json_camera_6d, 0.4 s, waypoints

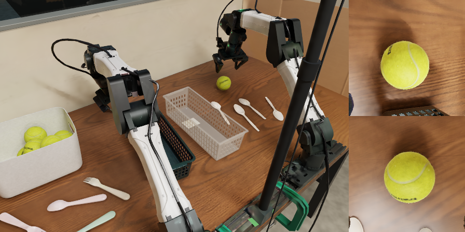R 232 -208 1179, -9 66 75, 93 -21 30, 92. L -189 -49 959, 15 43 89, 79 -59 15, 91. Camera 655, 1 -80 -60
{"right": {"position": [0.232, -0.208, 1.179], "rotation": [-0.353, -0.725, 0.592, 0.931, -0.211, 0.297], "gripper": 0.092}, "left": {"position": [-0.189, -0.049, 0.959], "rotation": [-0.591, -0.682, 0.430, 0.792, -0.591, 0.153], "gripper": 0.091}}

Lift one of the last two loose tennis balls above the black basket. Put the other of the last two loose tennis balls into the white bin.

{"right": {"position": [0.226, -0.152, 1.240], "rotation": [-0.354, -0.717, 0.601, 0.931, -0.213, 0.296], "gripper": 0.092}, "left": {"position": [-0.178, -0.007, 1.025], "rotation": [-0.594, -0.662, 0.457, 0.787, -0.595, 0.162], "gripper": 0.092}}
